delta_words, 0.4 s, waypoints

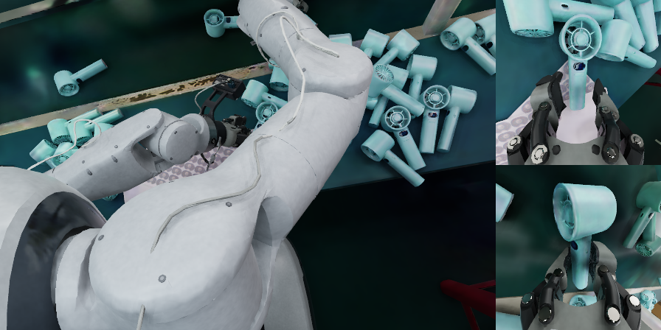R -19 760 580, 20 79 57, 64 -55 54, 27. L -131 737 248, 47 84 28, 83 -31 -47, 40. Camera 800, -18 96 22, 98 18 0

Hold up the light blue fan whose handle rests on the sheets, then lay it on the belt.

R down 2 tipaway 0 close 17 L right 3 down 10 away 1 tipaway 1 cw 1 open 1
